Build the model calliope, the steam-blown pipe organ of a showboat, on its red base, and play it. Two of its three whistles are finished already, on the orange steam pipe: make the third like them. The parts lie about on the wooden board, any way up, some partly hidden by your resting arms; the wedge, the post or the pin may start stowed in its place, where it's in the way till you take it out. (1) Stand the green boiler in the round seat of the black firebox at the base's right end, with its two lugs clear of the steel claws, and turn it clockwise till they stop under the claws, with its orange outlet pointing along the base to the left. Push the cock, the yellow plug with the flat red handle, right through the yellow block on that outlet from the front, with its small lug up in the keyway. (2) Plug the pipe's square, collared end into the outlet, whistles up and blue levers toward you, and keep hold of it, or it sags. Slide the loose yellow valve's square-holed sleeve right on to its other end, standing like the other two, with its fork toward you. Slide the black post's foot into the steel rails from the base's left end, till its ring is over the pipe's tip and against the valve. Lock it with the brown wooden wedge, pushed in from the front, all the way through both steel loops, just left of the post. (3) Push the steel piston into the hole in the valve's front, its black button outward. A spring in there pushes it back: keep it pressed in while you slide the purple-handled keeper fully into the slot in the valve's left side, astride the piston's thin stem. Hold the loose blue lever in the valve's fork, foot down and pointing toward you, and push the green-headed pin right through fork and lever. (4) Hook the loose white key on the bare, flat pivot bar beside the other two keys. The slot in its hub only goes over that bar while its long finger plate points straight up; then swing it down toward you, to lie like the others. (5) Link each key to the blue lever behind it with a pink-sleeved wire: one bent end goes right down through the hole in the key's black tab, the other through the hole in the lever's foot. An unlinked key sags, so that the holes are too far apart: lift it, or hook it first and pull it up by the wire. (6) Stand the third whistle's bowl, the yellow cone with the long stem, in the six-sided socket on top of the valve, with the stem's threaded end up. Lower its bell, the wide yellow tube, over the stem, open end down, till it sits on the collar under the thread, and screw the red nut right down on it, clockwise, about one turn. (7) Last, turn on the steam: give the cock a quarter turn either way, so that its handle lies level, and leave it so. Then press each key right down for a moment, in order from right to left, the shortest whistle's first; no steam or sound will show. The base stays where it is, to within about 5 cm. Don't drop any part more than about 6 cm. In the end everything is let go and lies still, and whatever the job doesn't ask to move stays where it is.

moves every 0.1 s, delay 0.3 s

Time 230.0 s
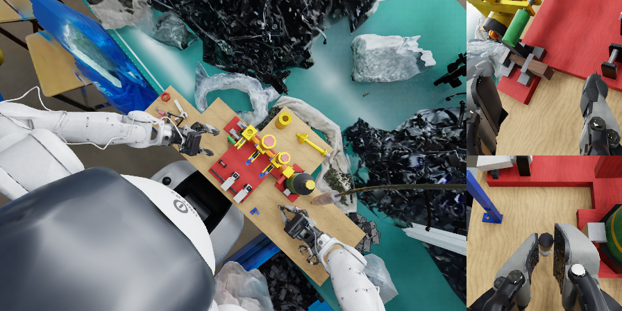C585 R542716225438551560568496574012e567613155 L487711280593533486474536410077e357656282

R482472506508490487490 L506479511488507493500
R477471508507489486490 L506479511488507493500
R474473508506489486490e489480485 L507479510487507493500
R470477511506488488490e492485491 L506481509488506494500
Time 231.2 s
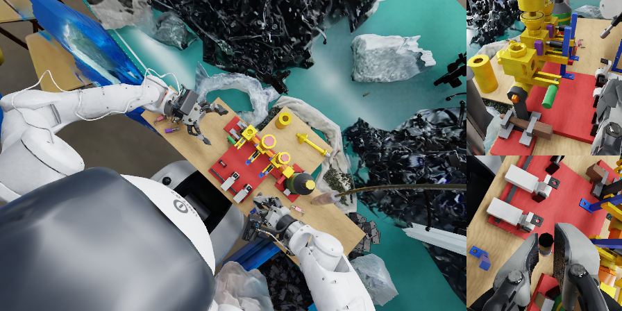C585 R517697235443565550526457586012e563597151 L492690286589495454454502411099e368661291

R474498524506492491490
R476498527507492490490
R481498521506494492490
R484499522506494491490
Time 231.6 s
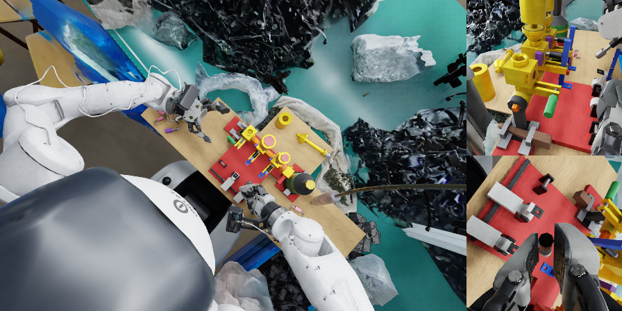C585 R507695244446568549510448585012e565597161 L493687287587490452452498413099e370661293

R485499528507494487490 Le500493508
R487498530509494484490 Le500492509
R490499527508494484490e494498534
R492500523507495484490e492498531
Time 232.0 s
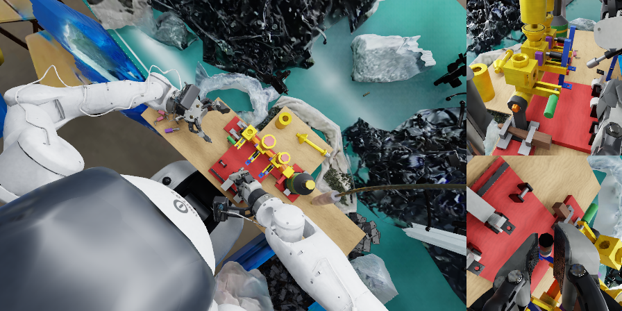C585 R500695254452571551495440580012e565596174 L493687287587489452451498413099e370660294

R495500523507496484490
R498501519507496483490
R499502517506496483490
R500504513505496483490 Le500494506
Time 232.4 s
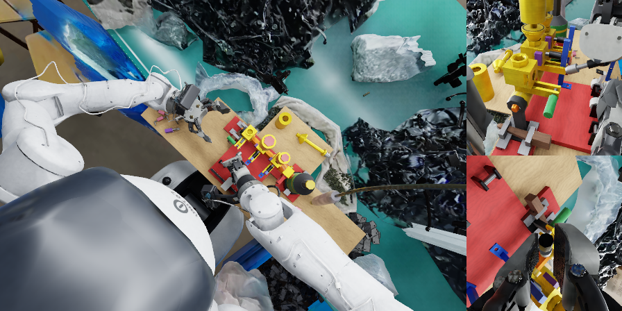C585 R498695264466575557475435572012e562594189 L493687287587490452451498413099e370659296

R501505511505497482490 Le500494506
R500504506503498489490
R498504504502497491490
R502505505503498488490
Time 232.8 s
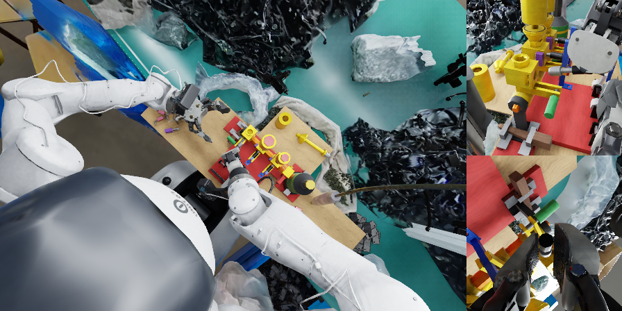C585 R498696271483577562456438565012e556592200 L493687287587489452452498413099e370658297

R500505504503498489490
R499506502502498491490
R501506502501499490490
R501505502501499491490
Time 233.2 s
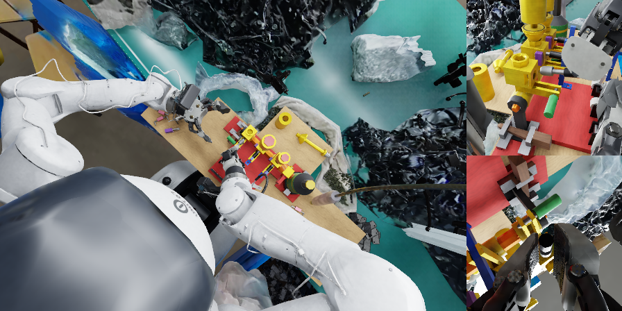C585 R499698272494576565445443561012e551592208 L493687287587490452451498413099e370657298

R499504501501499493490e494507511 Le500495505
R500504500501499494490e496508509 Le500495505
R499503501501499497490
hold
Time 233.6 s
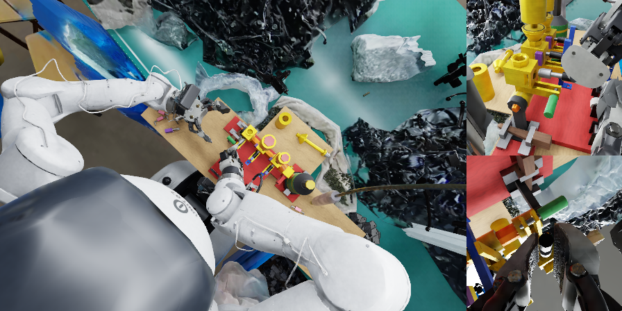C585 R500700273503575566437450559012e547593214 L493687287587489452451498413099e370657298

hold
hold
hold
hold
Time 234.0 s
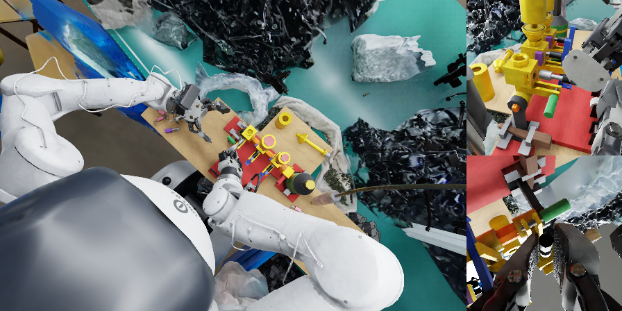C585 R499701273505574567434452558012e546595216 L493687287587490452451498413099e371656299

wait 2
R502502502
R504503503500499500490
R503503502
R503501501
R502500502
R502499502
R502499502
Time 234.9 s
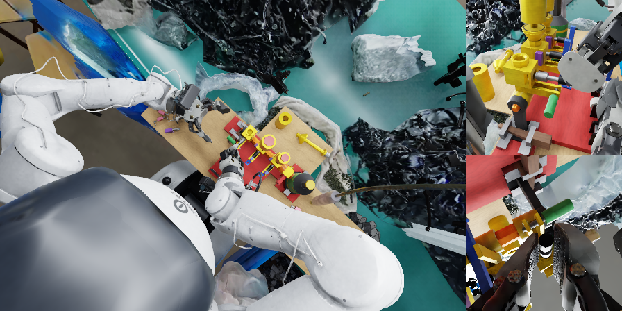C585 R500702274505574567434452557012e547595216 L493687287587490452451498413099e371656299

R502499502
R503500502
R503499503
R503499503
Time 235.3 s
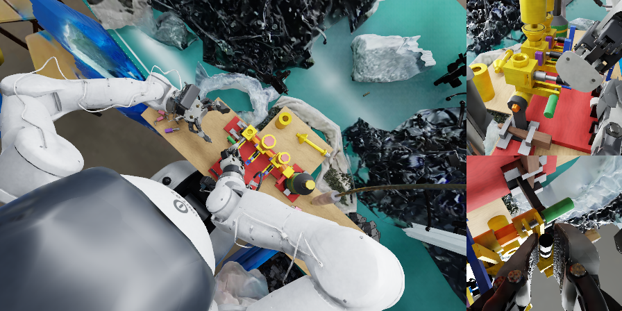C585 R501702274504574567434452557012e547595216 L493687287587490452451498413099e371656299

R504499503
R504500503
R503500503
R503500502
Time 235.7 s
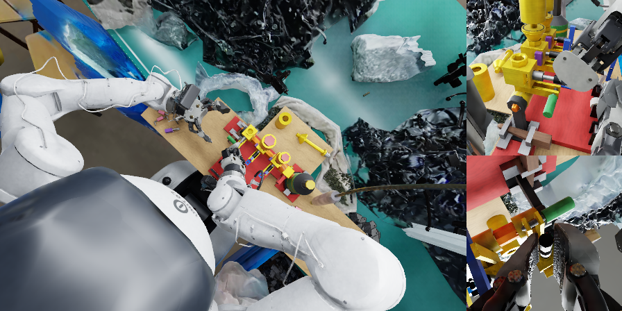C585 R502702275504574567434452557012e547595216 L493687287587490452451498413099e371656299

R503500502
R502500501
R502500501
R502500501
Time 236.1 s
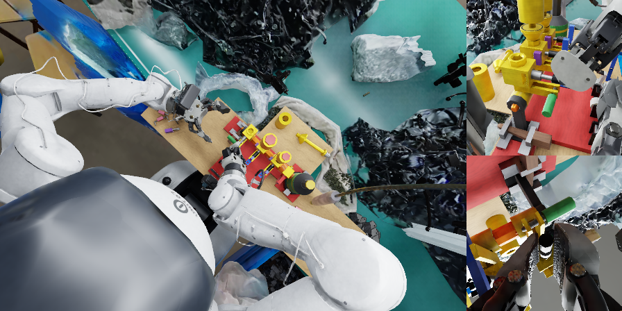C585 R502702275504574567434452557012e547594216 L493687287587490452451498413099e371656299

R502500501
R502500501
R502500501
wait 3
R501500501500499501490
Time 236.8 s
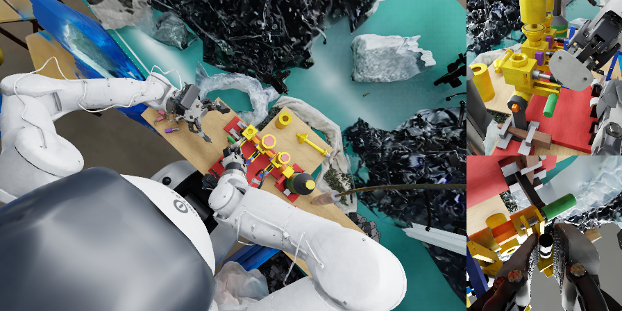C585 R502702276505574567434452557012e547594216 L493687287587490452451498413099e371656299

R503500503499499502490
R505499505
R505499505499500501490
R503500503
hold
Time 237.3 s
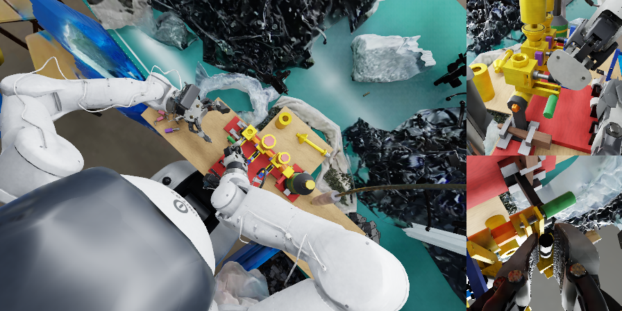C585 R503702277503574567434451557012e548594215 L493687287587490452451498413099e371656299

hold
hold
hold
R500500500500500500514
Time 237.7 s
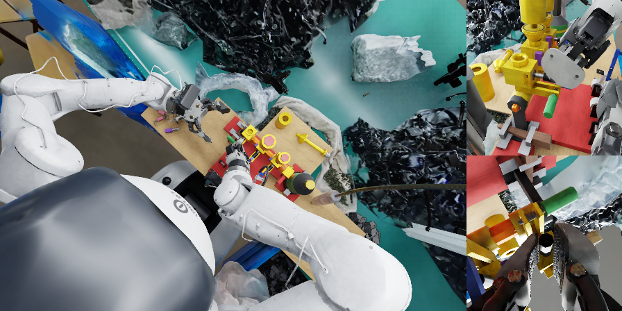C585 R504702278502575566434451558012e548593214 L493687287587490452451498413099e371656299

R501500501500500500508
R500500501500500500506
R500499500
hold
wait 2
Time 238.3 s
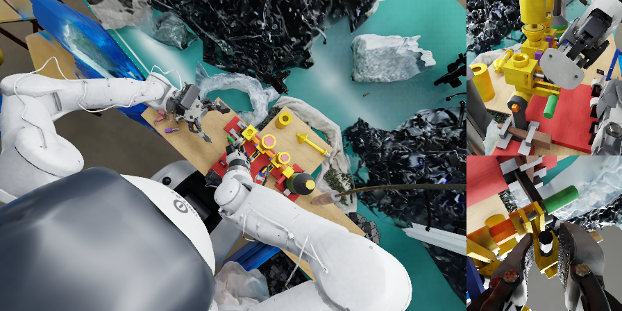C585 R504702278502575566434451558021e548593214 L493687287587490452451498413099e370656299

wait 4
R499494496 L493500501501497502460
R499489491 L487501501501495503460
R499486488 L476503500501493505460
R499485488 L469505501501491507460
R496487493498500500500 L464509500501490508471
R494488499497500501500 L464512499501490508486
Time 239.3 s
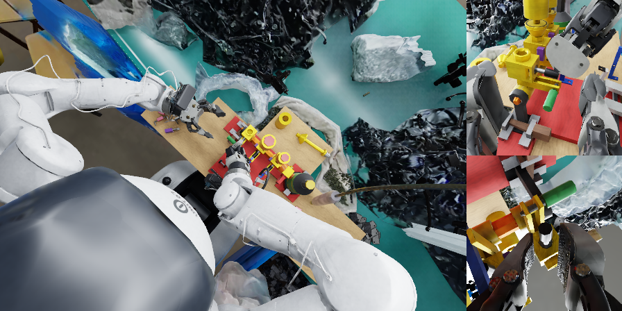C585 R504699275502575566434451558021e549591212 L489688288590492457456498410062e366651299

R493489502497499501500 L467512498500491508500
R496487500495499501500 L468514499500492507500
R498484499492499502500 L467516499501491507500
R499481501493499502500 L468519499501491508500
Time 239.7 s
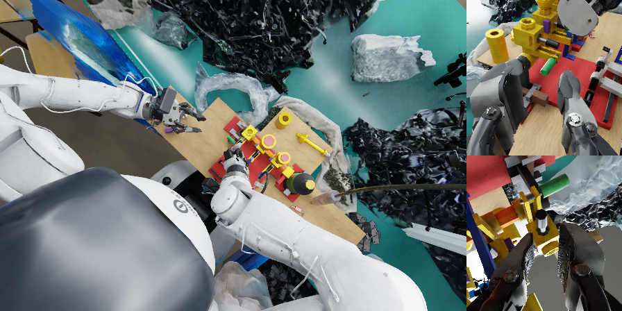C585 R503694273502577563435453559021e548586208 L476691290596502471471496404028e358636300

R508478496493500503500 L468520497500492508500
R515478487490500505500 L468522499500491507500
R519478486490501505500 L470522499500491507500
R524482485492502504500 L471523499500492507500
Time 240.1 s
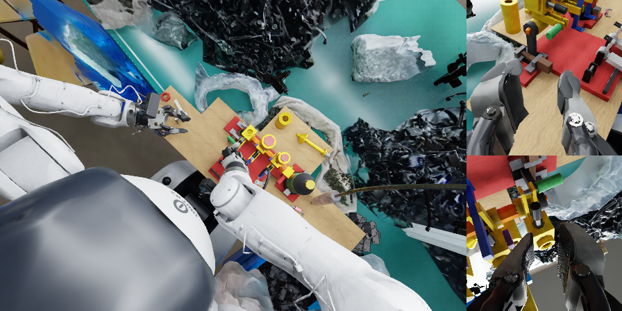C585 R502689271498584554435458563021e548581202 L464697291598512484484496401028e356625301

R527485481492503504500e512498461 L471525500500492507500
R528487479492503504500e511501461 L471526500500492507500
R526488479493504504500 L472526500500492506500
R528490478493504503500 L473527500500492506500
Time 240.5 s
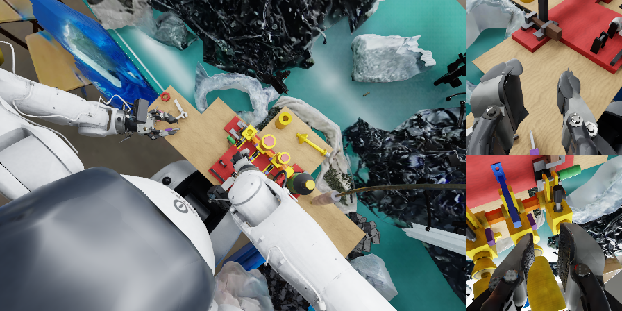C585 R509682263493591540437464569021e551575188 L452705291598521497497496400028e356621302

R527492477493504503500 L474527500501492506500
R527493477494505503500 L478524500501493505500
R527494476494506502500 L481522500500494504500
R526494476494506502500e490490476 L482520500500494503500
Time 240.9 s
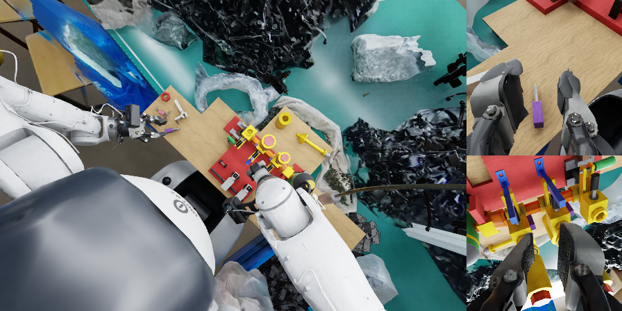C585 R519678253489595530442470575021e554576174 L442715292595529508509498400028e355623300

R526495475495506502500e486487478 L486516500500496503500
R529495474495507500500 L489513499500497503500
R527496474495508500500 L491511500500497502500
R526496475496508500500 L494507499
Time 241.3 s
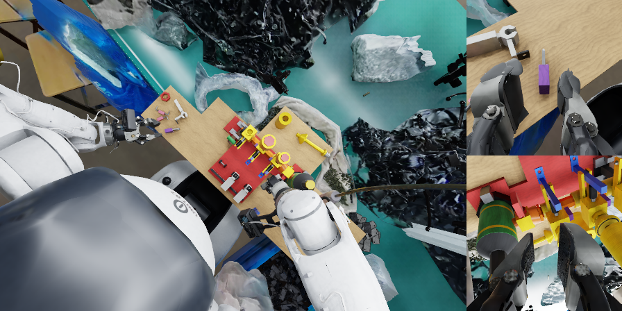C585 R528676243487597522448475582021e553575163 L434723293593533516518499402028e353627297

R527497475497509499500e483488483 L498503500
R527498475497509499500e480484487
R530499475497510498500
R532500478499510497500
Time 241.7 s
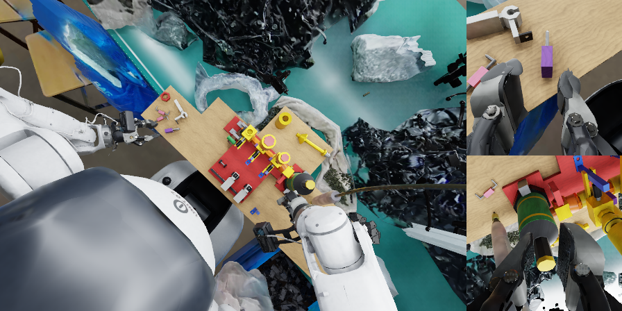C585 R539675232489598516457480588021e549573154 L432727293592535519521500402028e352629295

R532501480500510497500e487493488
R533504485502511496500e488492495
R537506488502511494500
R536507491502510494500
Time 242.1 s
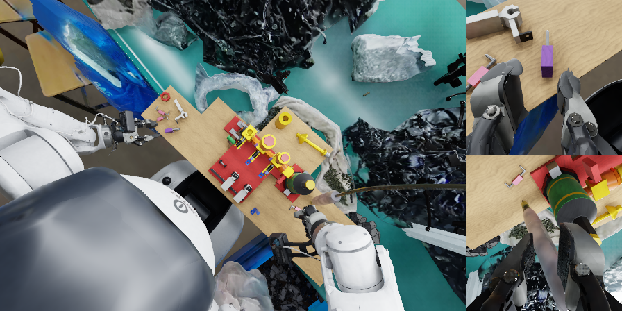C585 R550675223493599515468484593021e544570148 L432727293592535519521500402028e352629295

R535510497501509493500
R534514501500508492500e508501515
R530515502499507494500e509500519
R519510500499504496500
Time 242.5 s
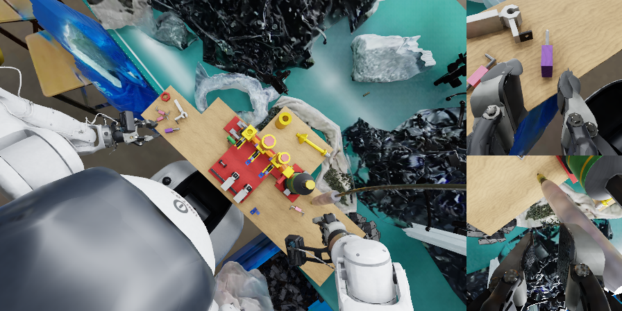C585 R564677219504598518480483597021e542569147 L432727293591536519521499402028e352629295

R515509502498503496500
R514510504498503496500
R514510504497503496500
R511508502498503497500e504498519
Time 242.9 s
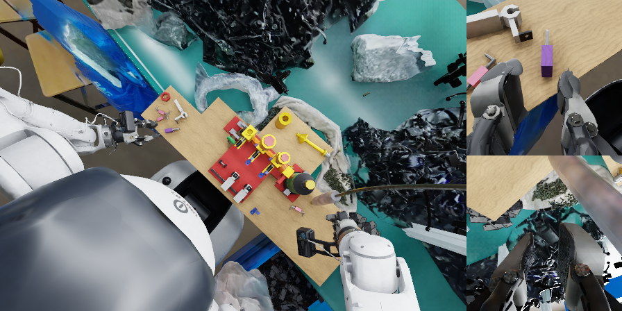C585 R574682220514598516487485598021e545570152 L432727293591536519521499402028e352629295

R509506502498502498500e502497517
R507505500
R505504501499501499500
R505504502499501498500
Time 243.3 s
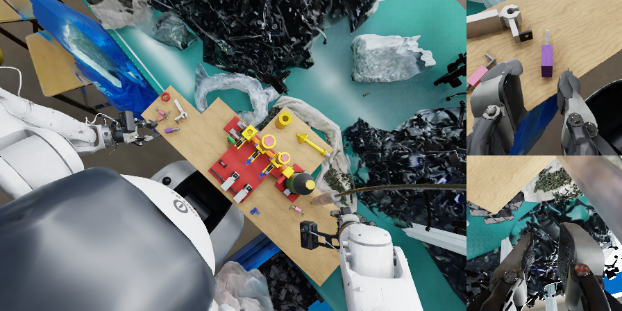C585 R579685221519597513490489599021e548570157 L432727293591536519521499402028e352629295

R506504502498501498500
R505504501498501498500
R505504501
R504503501499501499500e499497512
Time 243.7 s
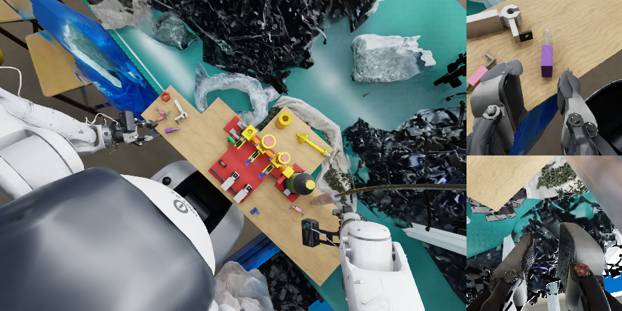C585 R581687222521597511491491599021e549571161 L432727293591536519521499402028e352629295

R503501501e498496510
R502501499
hold
hold
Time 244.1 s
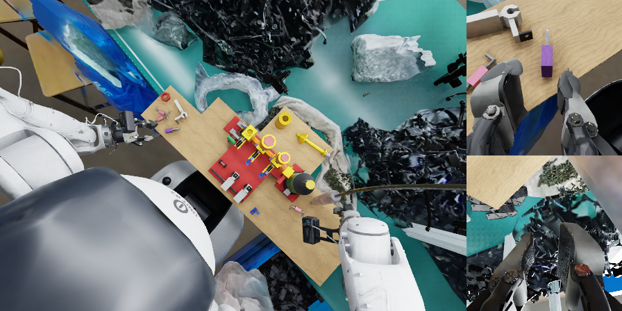C585 R582688222523597509492492599021e549570164 L432727293591536519521499402028e352629295

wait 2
L507503499
L512505499500501499500
L511503499
L509503502
